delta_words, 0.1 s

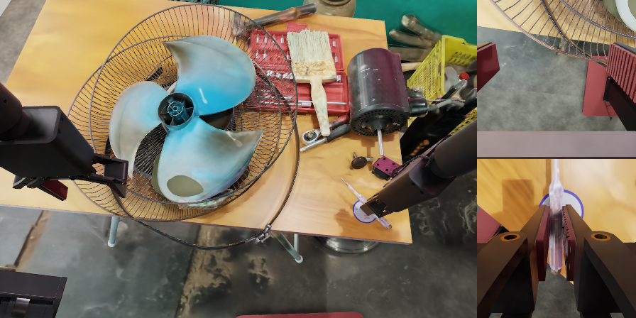R 270 597 171, -2 100 3, 77 -1 64, 10. L -219 512 165, 2 100 0, 100 -2 5, 86. Camera 643, 3 91 41, 100 -3 0

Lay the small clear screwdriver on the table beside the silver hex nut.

R right 31 down 2 near 7 cw 21 tipleft 1 close 10 L right 2 down 1
